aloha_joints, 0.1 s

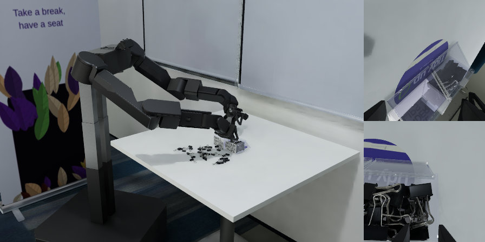R joints -62 7 69 -42 -46 25 28, 639 44 83, 45 59 -67, 86 -50 13, 22. L joints 45 -29 -29 49 113 35 -58, 598 263 58, 40 -72 -56, 62 -24 75, 60. Camera 987 -1670 802, -32 88 -34, 94 34 0
[0.786, -0.512, -0.498, 0.863, 1.974, 0.615, -1.014, 0.60, -1.083, 0.115, 1.206, -0.729, -0.808, 0.435, 0.494, 0.22]

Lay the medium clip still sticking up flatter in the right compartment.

[0.786, -0.512, -0.498, 0.863, 1.974, 0.615, -1.014, 0.61, -1.070, 0.123, 1.208, -0.746, -0.798, 0.412, 0.449, 0.22]
